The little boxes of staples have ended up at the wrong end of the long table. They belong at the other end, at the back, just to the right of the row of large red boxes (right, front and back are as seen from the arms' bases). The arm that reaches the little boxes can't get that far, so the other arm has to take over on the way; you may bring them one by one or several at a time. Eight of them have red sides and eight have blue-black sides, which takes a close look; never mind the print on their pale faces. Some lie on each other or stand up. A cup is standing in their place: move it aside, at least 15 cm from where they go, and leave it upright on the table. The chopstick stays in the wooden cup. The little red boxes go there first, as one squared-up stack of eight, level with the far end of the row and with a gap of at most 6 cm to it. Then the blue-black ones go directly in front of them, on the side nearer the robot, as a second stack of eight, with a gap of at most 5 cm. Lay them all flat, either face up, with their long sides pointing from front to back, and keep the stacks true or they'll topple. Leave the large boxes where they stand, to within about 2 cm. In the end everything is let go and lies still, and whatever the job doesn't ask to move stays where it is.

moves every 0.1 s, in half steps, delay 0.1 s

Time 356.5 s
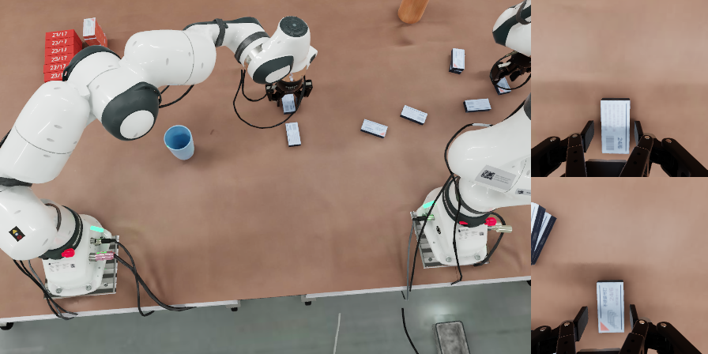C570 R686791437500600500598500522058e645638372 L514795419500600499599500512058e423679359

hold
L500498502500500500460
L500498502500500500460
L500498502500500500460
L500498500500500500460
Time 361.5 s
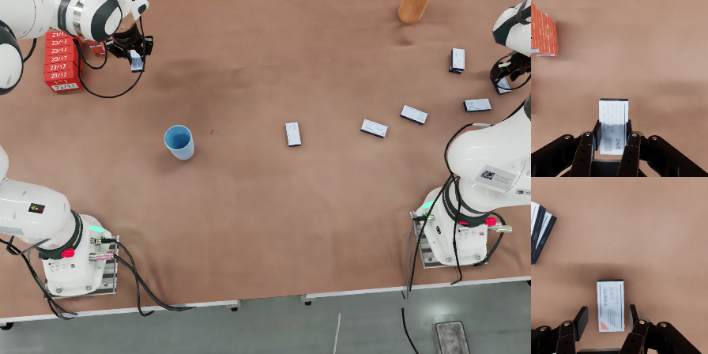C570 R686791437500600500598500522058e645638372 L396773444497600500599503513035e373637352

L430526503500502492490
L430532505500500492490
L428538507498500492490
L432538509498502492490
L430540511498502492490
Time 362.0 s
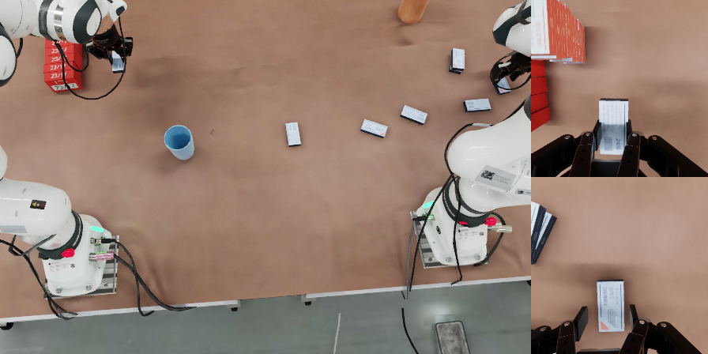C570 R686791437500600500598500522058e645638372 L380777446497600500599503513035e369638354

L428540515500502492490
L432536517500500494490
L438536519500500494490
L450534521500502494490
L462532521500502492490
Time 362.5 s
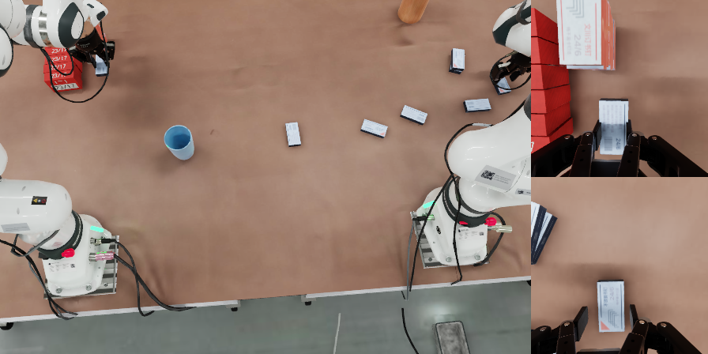C570 R686791437500600500598500522058e645638372 L365783447497600500599503513035e365640357

L472528521500502492490
L484530516500502492490
L494530514500502494490
L502528512500500494490
L506528512500500494490
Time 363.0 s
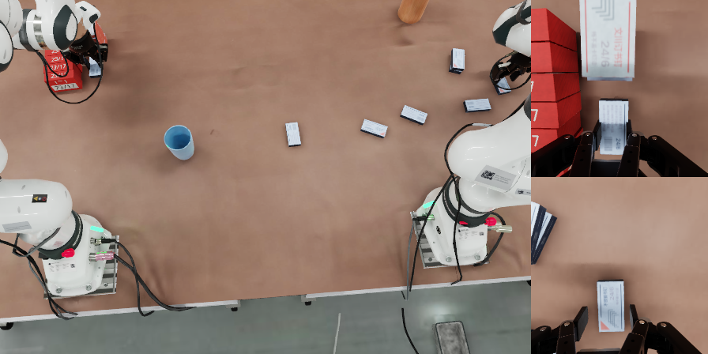C570 R686791437500600500598500522058e645638372 L359788448497600500599503513035e363643361

L504526512500500494490
L504526512500500494490
L504524510500500494490
L504518510500500494490
L504514510500500494490
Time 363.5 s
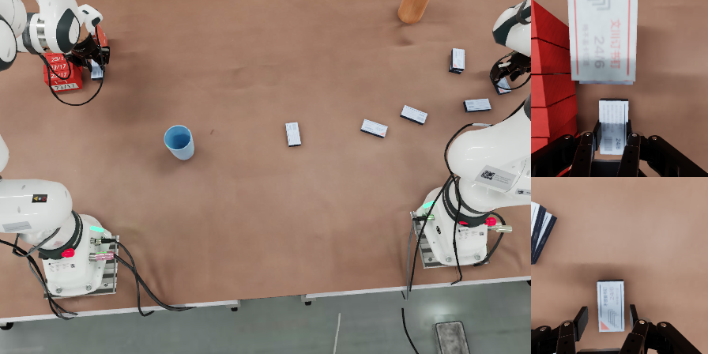C570 R686791437500600500598500522058e645638372 L359792449497600499599503513035e363645363

L502508510500500494490
L502506510502500494490
L504506508502500494490
L504506508500500494490
L502506506
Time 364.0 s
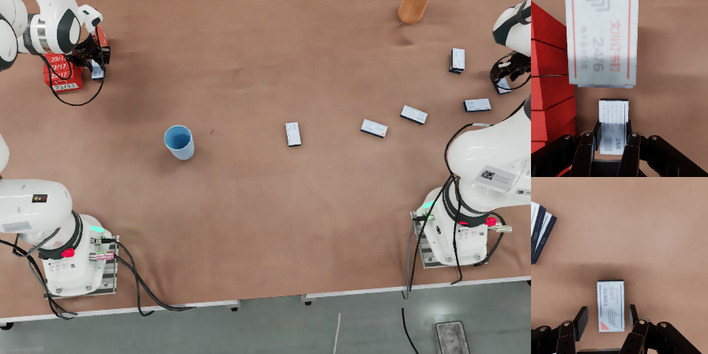C570 R686791437500600500598500522058e645638372 L359792449498600500599502513035e363645364

L502506504
L500504502
hold
hold
hold
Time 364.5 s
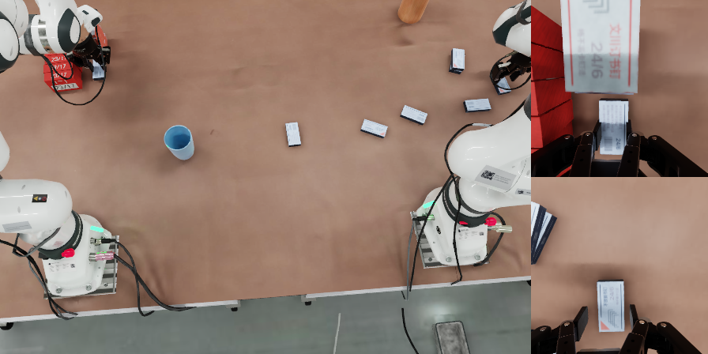C570 R686791437500600500598500522058e645638372 L359793450500600500599500513035e363646365

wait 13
L502502498
L502506496
L502506496
L502506496
L502506496500500500516
L502506496500500500516
L502464496500500500516
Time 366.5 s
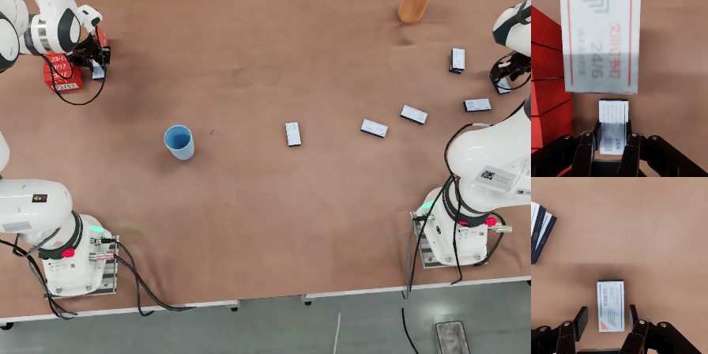C570 R686791437500600500598500522058e645638372 L359793450500600499599500513035e363646365

L502422496500500500512
L506390494
L508368492
L534380481502500500508
L559400471502500500508
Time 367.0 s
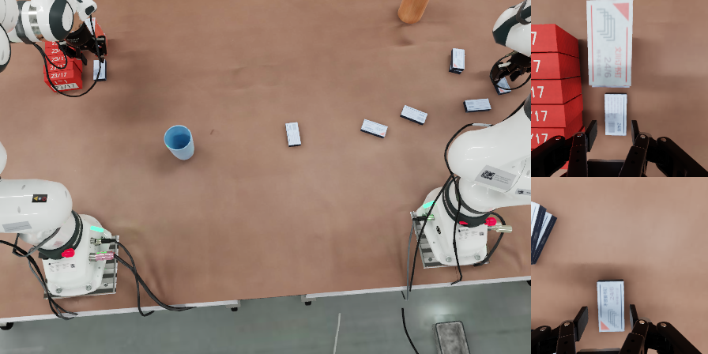C570 R686791437500600500598500522058e645638372 L359783450500600499599500513050e363642359

L581438458502500500507
L595466452
L589484452
L587492452
L585494456
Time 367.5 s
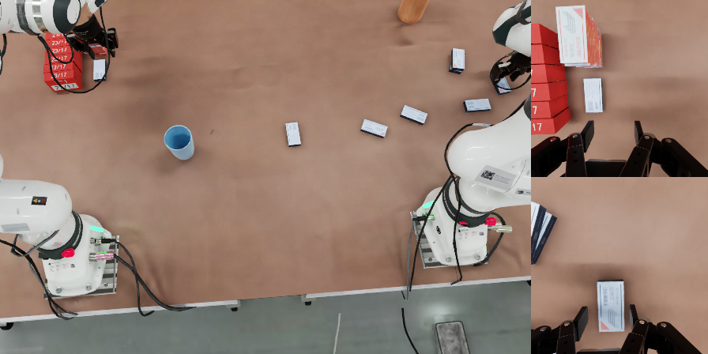C570 R686791437500600500598500522058e645638372 L374769445501600499599499510058e366635349

L579492460502494502500
L581492462502494504500
L583492462504494504500
L577492464504496504500
L579492462504496504500
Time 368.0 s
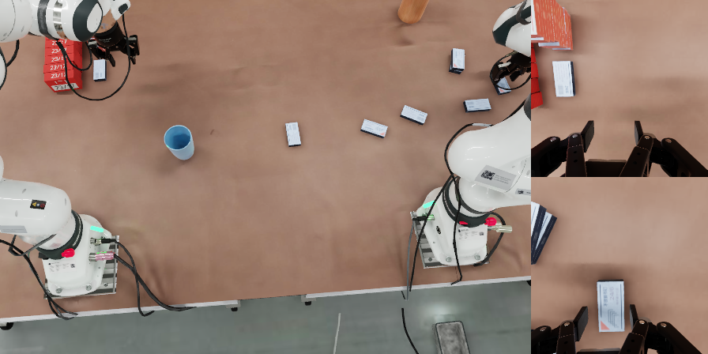C570 R686791437500600500598500522058e645638372 L389769439502600498599499511058e369633346

L579494462504496504500
L573494466506496504500
L575494466506496504500
L577494466506496504500
L573494468506496504500
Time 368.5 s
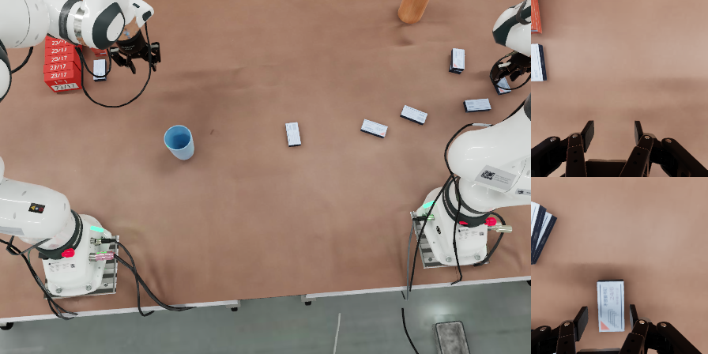C570 R686791437500600500598500522058e645638372 L407769432502600497599498511058e373633344

L577494468506496504500
L577494468506496504500
L573494470506496506500
L575496470506496506500
L577496472506498506500
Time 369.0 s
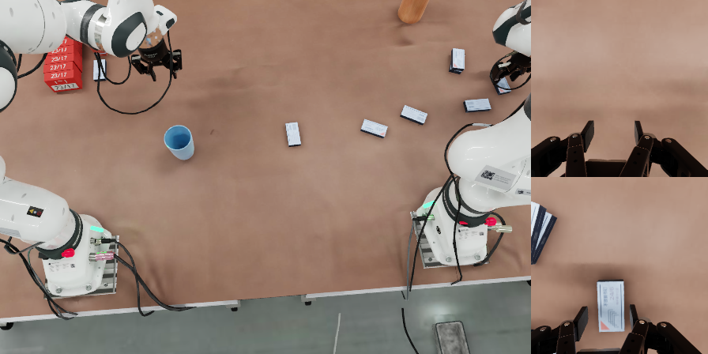C570 R686791437500600500598500522058e645638372 L423769425502600497599498511058e377632342

L574496476508498506500
L578496480508498506500
L582498482508498506500
L580498488506498506500
L584502488506498504500
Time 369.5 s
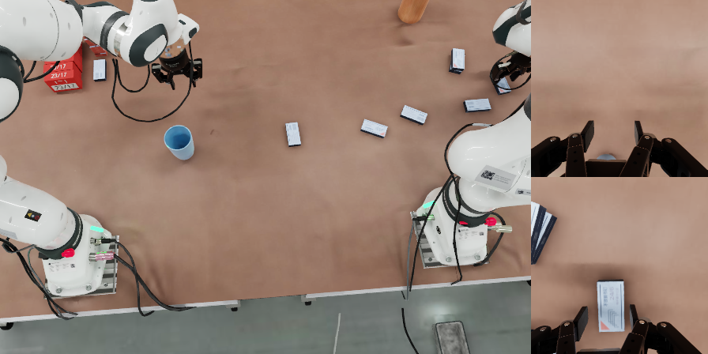C570 R686791437500600500598500522058e645638372 L438768418502600497599498511058e381632341

L588506488506496506500
L584510490504496506500
L588512488504498506500
L590516488504498506500
L584516490504498506500
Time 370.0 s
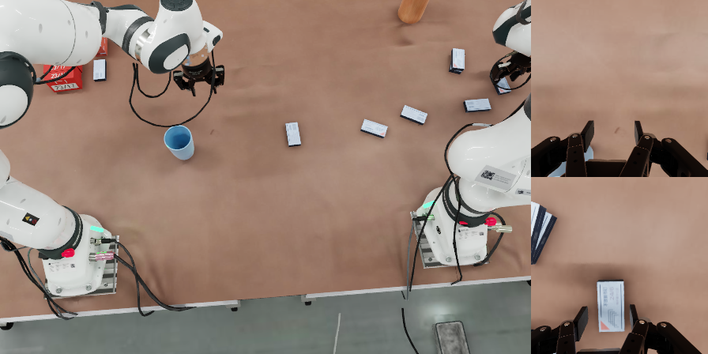C570 R686791437500600500598500522058e645638372 L454768412503600498599498511058e385634342

L586520488504496506500
L588522488504496506500
L586522490504496506500
L588526488506498506500
L592528488506498506500
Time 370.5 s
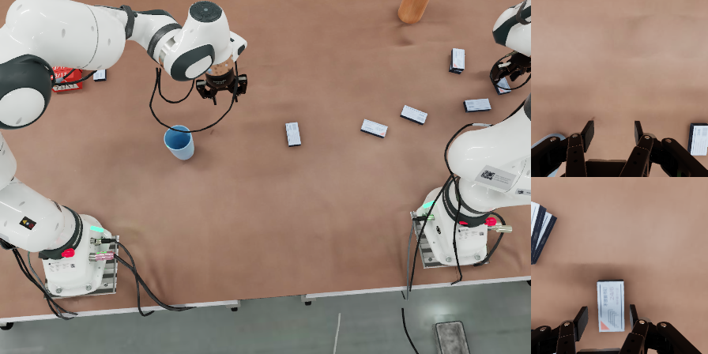C570 R686791437500600500598500522058e645638372 L469770406502600497599498511058e392638344

L588530490506498506500
L590534488504498506500
L590536490504496504500
L586538492506496504500
L588540492506496504500
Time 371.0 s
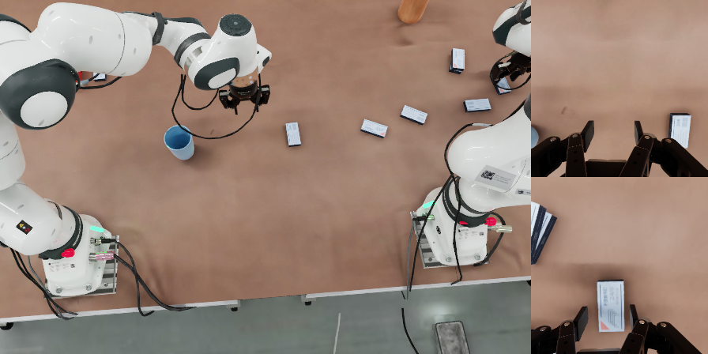C570 R686791437500600500598500522058e645638372 L485774400502600497599498511058e400643347

L590540490506496506500
L588538490506496506500
L590540490506498506500
L590540492508498504500
L586540494508496504500
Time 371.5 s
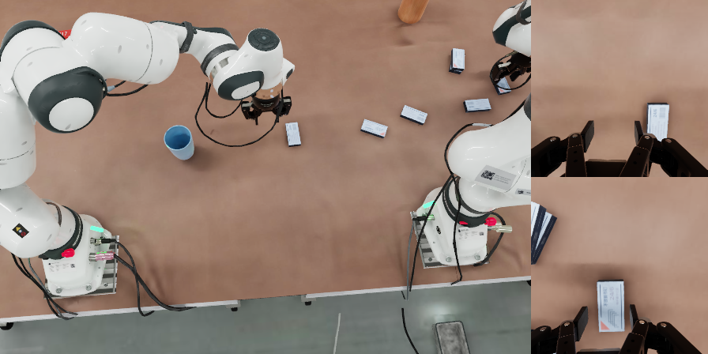C570 R686791437500600500598500522058e645638372 L500780394502600496599499511058e408650350

L562532503508496504500
L554530507508496504500
L546528511508496506500
L542526513510496506500
L540524511510496506500
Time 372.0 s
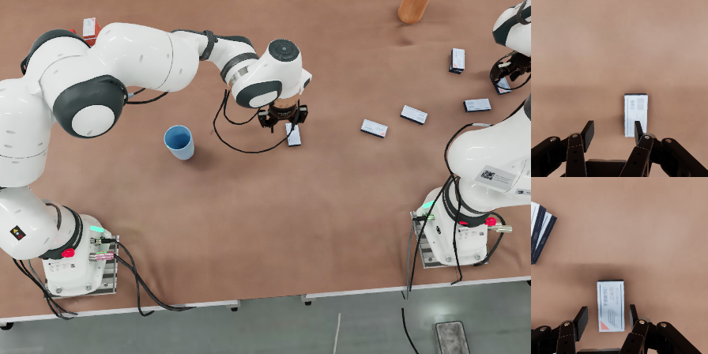C570 R686791437500600500598500522058e645638372 L510784390502600495599499511058e415657351

L536524511510496504500
L530520513510496504500
L524520516510496504500
L518520518510496506500
L516524518510496506500
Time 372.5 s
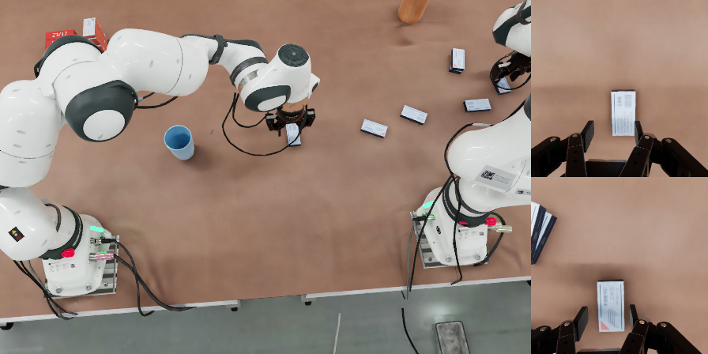C570 R686791437500600500598500522058e645638372 L515787389502600495599499511058e418661351

L514526518510496506500
L512522518510496504500
L510518518510496504500
L508512518510496504500
L508510518510496504500
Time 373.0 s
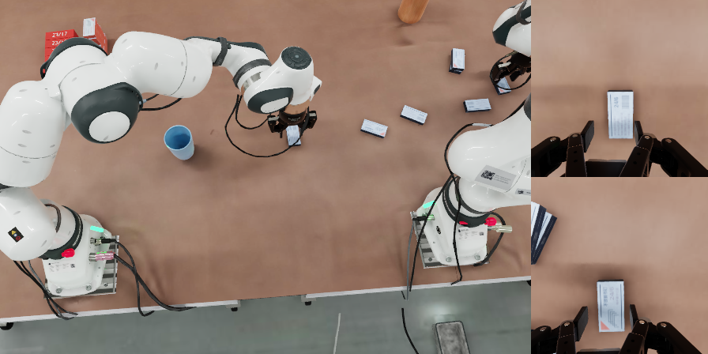C570 R686791437500600500598500522058e645638372 L516789389501600495599499511058e420663351

L506508518510496504500
L506510518510496504500
L506510514508496504500
L506508508506498502500
L504504506
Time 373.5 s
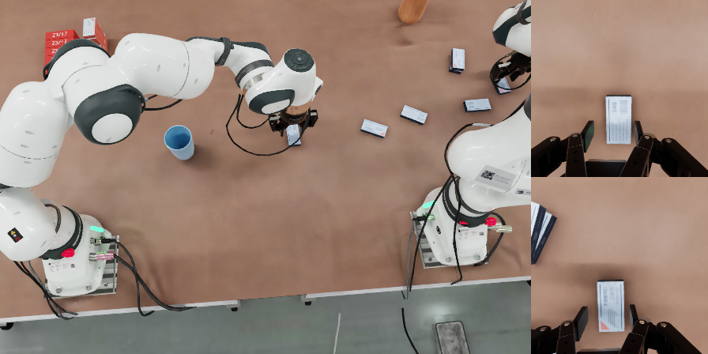C570 R686791437500600500598500522058e645638372 L517790391500600499599500512058e421664351

L500500504
L498498502
L496498502
L496498500
L496498498
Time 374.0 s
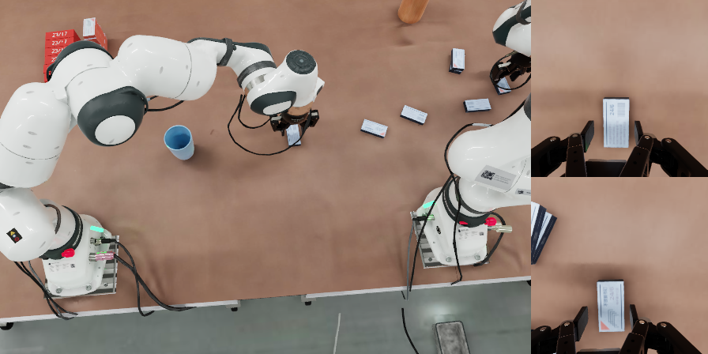C570 R686791437500600500598500522058e645638372 L518790391500600500599500512058e422665351

L498498498
L498498498
L498498498
L496498498
L498498498
L498498498
L496498498
L496498498
L496498498
L496498498
L498498498
R502510502 L500508496
R504520504 L502518496
R504526504 L502526496
R504530508 L504532496
R506524512 L506528498
R506516514 L508524500
R506510516 L510518502
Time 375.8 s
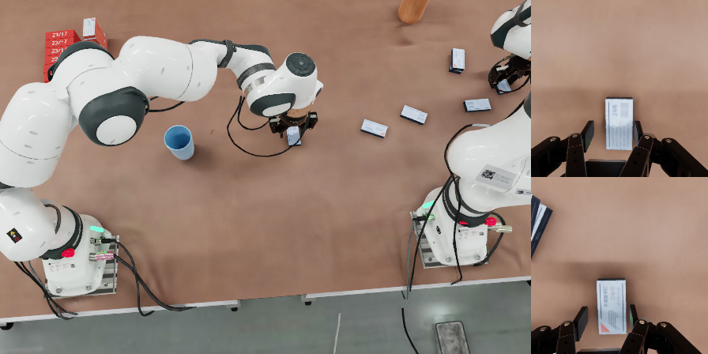C570 R686794436500600498598501522058e646639374 L516793390499600499599502512058e422666351

R504504516 L512514504
R504504514 L510510502
R504504514 L508508502
R502504510 L506504502
R500504508 L506500504
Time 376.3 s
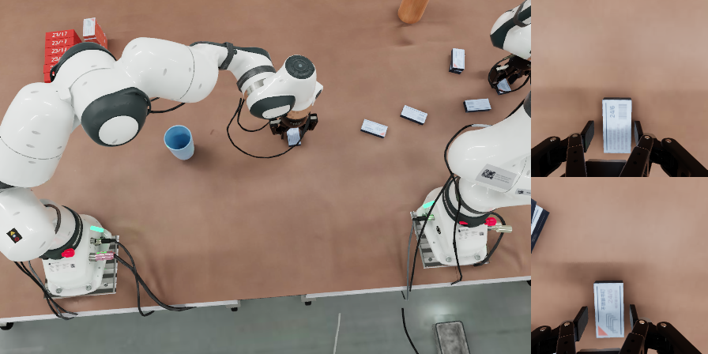C570 R686795437500600499598500522058e646640375 L517795390500600499599500512058e422667352

R498504506 L504498504
R498502504502502502460 L504498504500500500460
R500500502502502502460 L504500502500500500460
R500498500502502502460 L502500500500500502460
R500498498500502502462 L500502500500500502460
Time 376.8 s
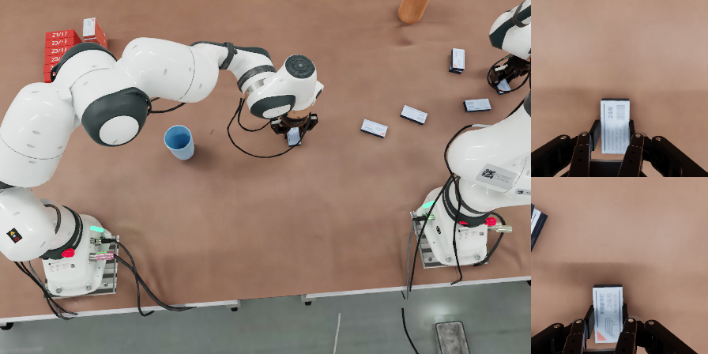C570 R686795438501600500598500521036e646640375 L518794391500600500599500512038e422667352

R500498498500500502466 L500502500500500502466
R498498498500500500466 L498502500500500502466
R498498498500498500466 L498502498500500502466
hold
hold
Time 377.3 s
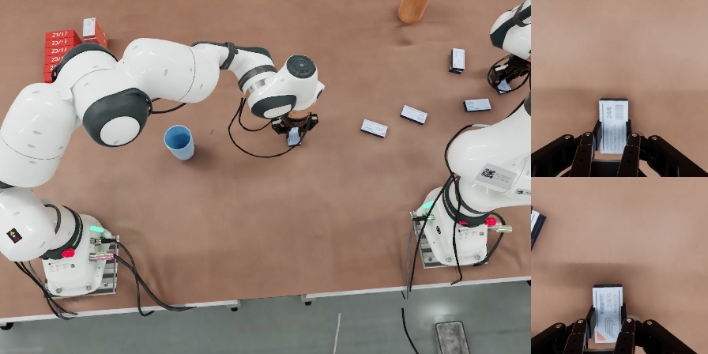C570 R687795438500600500598500520035e646640375 L518794391500600500599500512034e423668352

hold
hold
R494476498 L494480500
R488454496 L488458502
R452422495 L458428513
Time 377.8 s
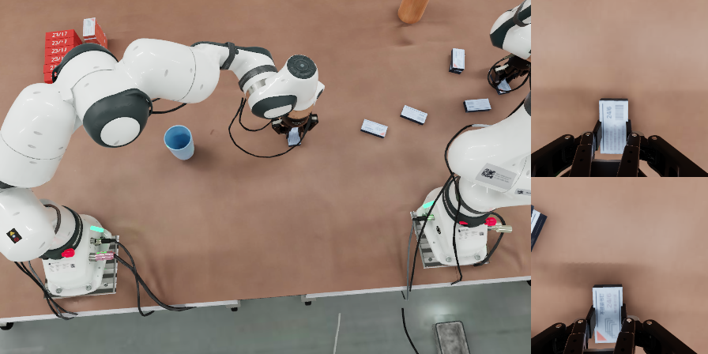C570 R687795438500600500598500521035e646639374 L518794391500600500599500512034e422667351

R418396490 L429400525
R386384482498504500490 L397384534
R369384471 L371380533
R405416466 L390410512496504498490
R419438462 L398430498494504498490
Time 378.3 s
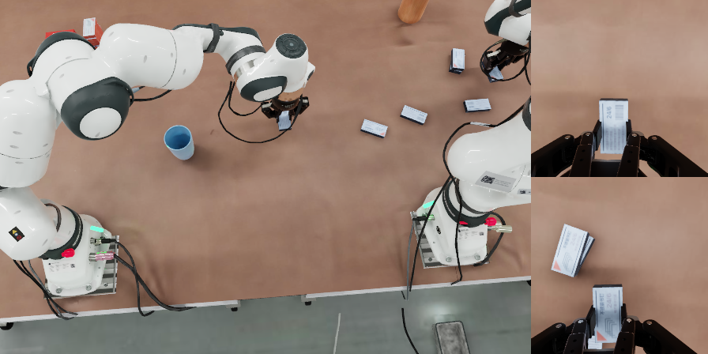C570 R671780441498600501598502521035e639632365 L508781400498600503599501514034e415658351

R429454463498504496490 L406448488492506496490
R431464467498504494490 L414456486490506496490
R419468470498504494490 L410460492492506494490
R411468472498504494490 L406460500492504492490
R413470472498504496490 L410464500494504492490
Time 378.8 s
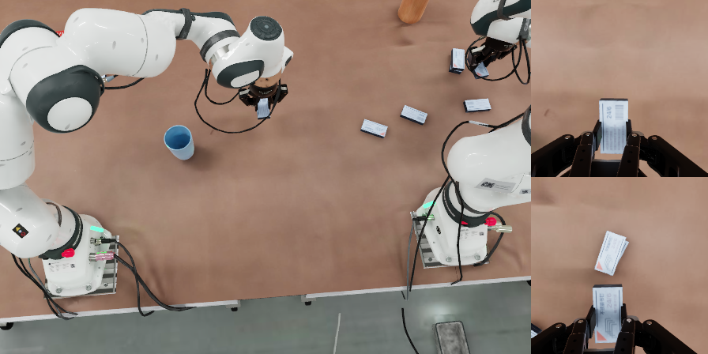C570 R657773439498600501598502520035e633628355 L493773404496600503599503514034e406648349

R413474472498504496490 L406468502494504492490
R413478472498504494490 L406472500494504492490
R419482472498504494490 L412476498494504490490
R417486472498504494490 L408478502496504490490
R415486472498504494490 L406480504496504490490
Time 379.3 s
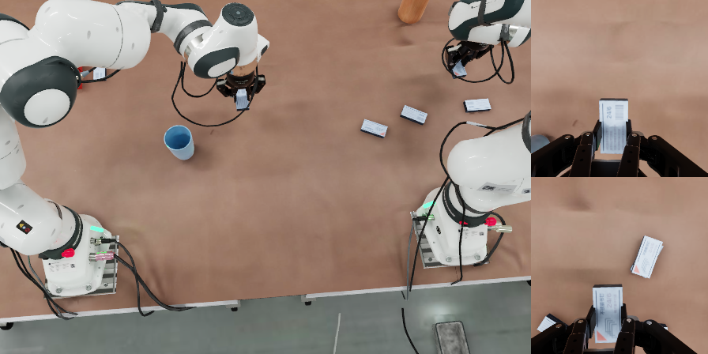C570 R641771438498600501598502520035e629626350 L479771409496600501599504514034e399643348

R421488474498504494490 L410482502496504492490
R419488474500504494490 L408482504498504492490
R417488476500504494490 L406484506498502492490
R423488476500504494490 L410484504498502492490
R422486478500504494490 L408484506498502492490
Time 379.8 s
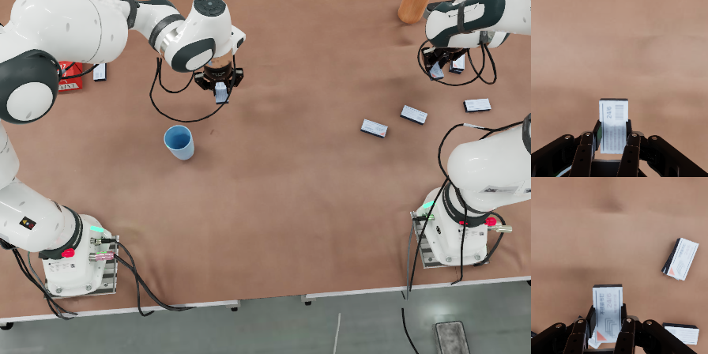C570 R622771436498600500598502519035e626626349 L462770415496600501599504514034e391639347

R420488478500504496490 L406484508498504490490
R424488478500506496490 L412484506498504490490
R422488480500506496490 L410484506500504492490
R418488482500506496490 L408484506500502492490
R420486484500506496490 L414482504500502492490
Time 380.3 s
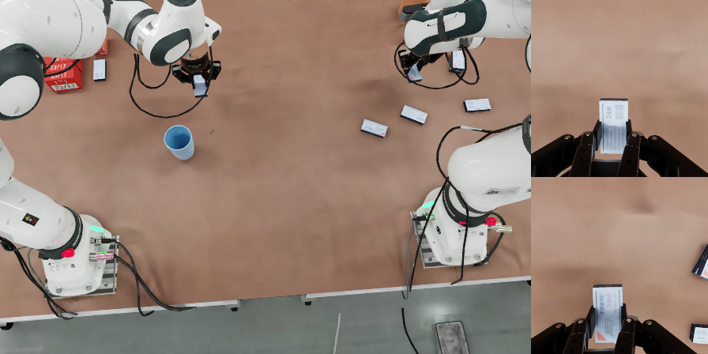C570 R605771433498600500598502519035e623626348 L447770421496600500599504514034e386636346

R416486488502506496490 L412482506500502490490
R414488492502506496490 L410484508500504490490
R418488494500506496490 L414484506500504490490
R416494496500506496490 L412486506500504492490
R414498498498506496490 L412486506500502492490
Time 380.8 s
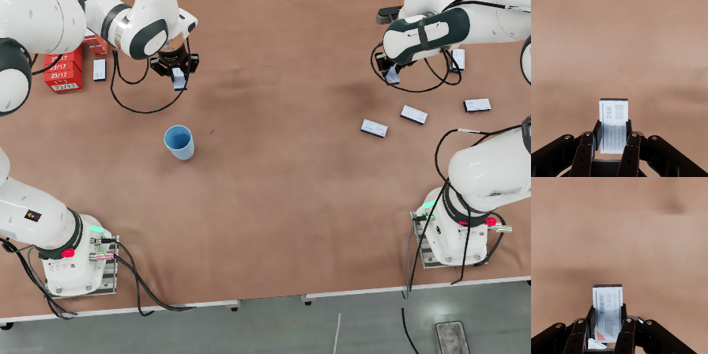C570 R588770431498600501598502518035e620626347 L431770426496600499599504513034e381635345

R418504500498504496490 L420486506502502492490
R416510502498504496490 L418486506502502490490
R414516502498504494490 L416486508502502490490
R418516504498504494490 L420488506502504490490
R414520504498504494490 L416490506502504492490
